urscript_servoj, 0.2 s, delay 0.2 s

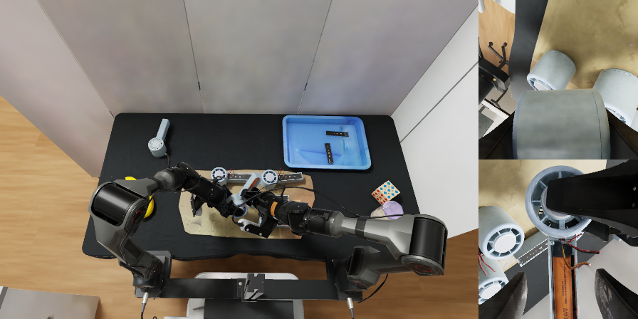R joints 67 82 -41 -56 21 -51, 199 -6 171, 51 48 -71, 10 79 61, 52. L joints -26 97 -40 -68 50 -92, 185 45 112, -17 -72 -68, 82 28 -50, 56. Camera -110 30 1013, 46 1 -89, 2 -100 0
servoj([1.1637, 1.4230, -0.7084, -0.9691, 0.3650, -0.8821]) # right
rq_move(123) # right
servoj([-0.4479, 1.7003, -0.6946, -1.1834, 0.8711, -1.6071]) # left
rq_move(111) # left

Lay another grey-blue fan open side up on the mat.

servoj([1.1140, 1.5398, -0.7504, -1.1260, 0.2929, -0.7528]) # right
rq_move(122) # right
rq_move(216) # left
